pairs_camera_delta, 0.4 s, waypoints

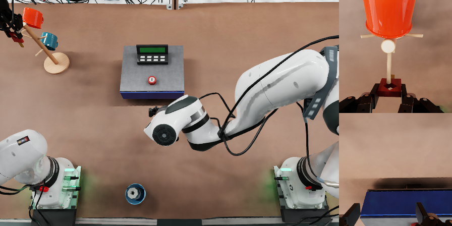R -10 -19 975, 2 -23 97, -100 0 2, 89. L -623 -313 890, -4 61 79, 99 14 -6, 39. Camera 1033, -1 -36 -93

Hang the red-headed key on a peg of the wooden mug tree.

R: position x=+0 y=+0 z=+0 | L: position x=+1 y=-14 z=+14 rotation rx=+0.3 ry=+0.1 rz=-0.2 grip=-38
